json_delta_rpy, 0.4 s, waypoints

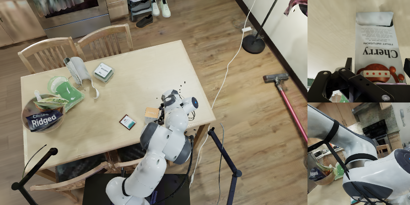R 556 -126 93, 10 64 -76, -99 17 1, 84. Camera -100 -114 1575, 45 0 -89, -1 -100 -1

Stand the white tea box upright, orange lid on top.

{"arm": {"position": {"x": -2.9, "y": -8.6, "z": 6.2}, "rotation": {"roll": -1.3, "pitch": 0.2, "yaw": 0.0}, "grip": 1.00}}
